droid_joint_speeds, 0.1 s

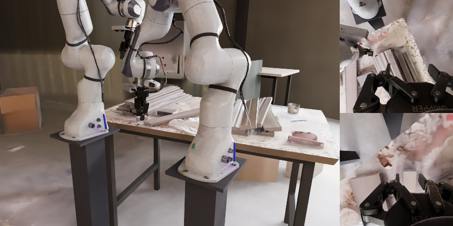R joints 71 30 -7 -119 18 148 77, 252 222 19, -9 5 -99, 48 88 -1, 49. L joints 9 -19 1 -133 9 100 25, 363 409 304, -28 9 -95, 31 95 0, 88. Camera -807 -624 425, 82 51 -27, 53 -85 1

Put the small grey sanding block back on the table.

[0.00, 0.00, 0.00, 0.00, 0.00, 0.00, 0.00, 0.44, 0.00, 0.00, 0.00, 0.00, 0.00, 0.00, 0.00, 0.00]
